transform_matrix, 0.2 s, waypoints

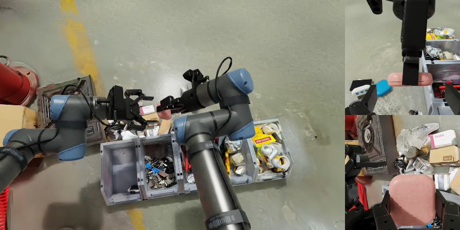R 586 37 238, -20 71 -68, 26 -63 -73, 57. L 572 69 255, 35 -83 -43, -92 -39 -1, 87. Camera 339 -56 912, 33 8 -94, 24 -97 0
right matrix: 0.946 0.257 -0.197 0.586 0.319 -0.630 0.708 0.037 0.058 -0.733 -0.678 0.238; gripper: 0.057
left matrix: 0.160 -0.923 0.351 0.572 -0.395 -0.385 -0.834 0.069 0.905 -0.005 -0.426 0.255; gripper: 0.087

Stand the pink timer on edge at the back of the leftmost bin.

right matrix: 0.946 0.258 -0.197 0.586 0.319 -0.629 0.709 0.037 0.059 -0.734 -0.677 0.238; gripper: 0.017
left matrix: 0.170 -0.920 0.353 0.581 -0.386 -0.392 -0.835 0.046 0.907 0.006 -0.422 0.243; gripper: 0.088
